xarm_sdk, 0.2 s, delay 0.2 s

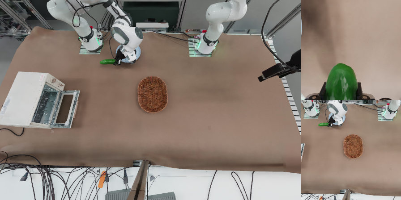R 253 260 115, 0 -62 -79, 100 -2 1, 37. Camera 843 543 923, -32 -1 -95, 0 100 0
arm.set_servo_cartesian([253.1, 260.4, 115.2, 179.1, 38.0, 88.2])
arm.set_gripper_position(360)

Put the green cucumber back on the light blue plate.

arm.set_servo_cartesian([195.0, 292.3, 113.6, 180.1, 38.1, 87.5])
arm.set_gripper_position(0)
